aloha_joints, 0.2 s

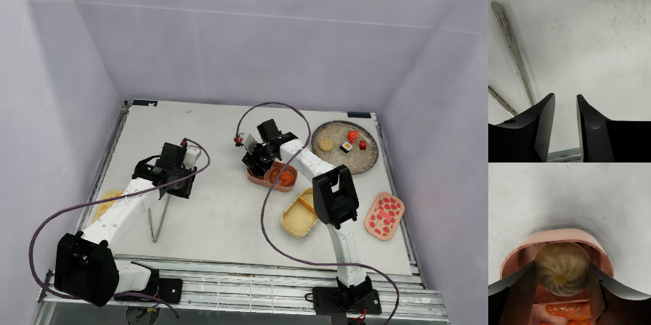R joints 29 134 110 -40 -18 -34, 447 -17 30, 21 47 -86, 92 -38 2, 49. L joints -16 76 58 -42 0 0, 291 224 121, 48 -13 -87, -26 -96 0, 25. Camera -123 32 950, 54 0 -84, 5 -100 3
[-0.280, 1.335, 1.019, -0.729, -0.008, -0.003, 0.30, 0.499, 2.338, 1.919, -0.701, -0.321, -0.600, 0.59]

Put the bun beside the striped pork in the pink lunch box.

[-0.280, 1.335, 1.019, -0.729, -0.008, -0.003, 0.31, 0.501, 2.343, 1.920, -0.696, -0.333, -0.593, 0.47]
